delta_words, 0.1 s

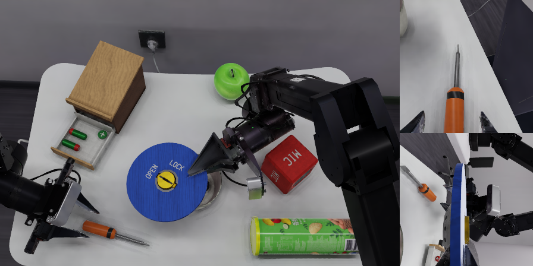R 5 739 282, -85 14 -51, -14 -99 -4, 8. L -194 813 205, 81 53 -25, -29 -1 -96, 42. Camera 865, 2 90 43, 100 -2 0

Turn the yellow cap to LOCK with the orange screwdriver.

R right 0 close 8 L right 7 down 16 near 1 tipaway 0 open 2
